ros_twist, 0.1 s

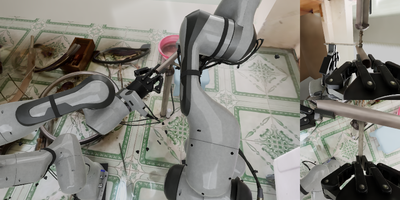R 288 -232 552, 13 16 -98, 84 -54 3, 12. L 293 -94 562, 72 -70 2, 70 72 5, 27. Camera -192 -46 1131, 52 0 -86, -4 -100 -2

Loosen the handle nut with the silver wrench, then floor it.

right_twist: {linear: {x: 0.004, y: -0.004, z: 0.002}, angular: {x: 0.00, y: 0.03, z: 0.03}}
right_gripper: {position: 0.000}
left_twist: {linear: {x: 0.000, y: 0.000, z: 0.000}, angular: {x: 0.00, y: 0.00, z: 0.00}}
left_gripper: {position: 0.000}
